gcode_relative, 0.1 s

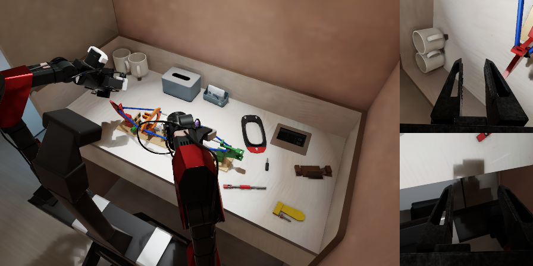R 225 -188 156, 35 -17 -92, -7 -98 16, 44. L 350 264 199, 70 4 -71, -69 -23 -69, 19. Camera -192 -428 854, 57 35 -74, 52 -85 0

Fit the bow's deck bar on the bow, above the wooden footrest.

T1 G91 G1 X0.1 Y-4.2 Z-1.7 A-0.7 B-1.1 C-3.7 S44.3
T2 G91 G1 X0.0 Y0.0 Z0.0 A0.0 B0.0 C0.0 S19.4
